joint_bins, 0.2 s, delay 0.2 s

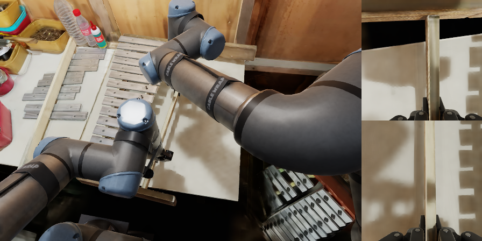R joints -45 -131 -73 -73 103 -129, 543 144 62, -25 8 -97, 12 99 5, 14. L joints -92 -74 -146 -51 93 -175, 279 175 62, 0 5 -100, 12 99 5, 14. Camera 81 7 771, 43 13 -89, 16 -98 -7

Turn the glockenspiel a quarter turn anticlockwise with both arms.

129 124 135 124 127 124 1 129 125 128 130 127 124 1
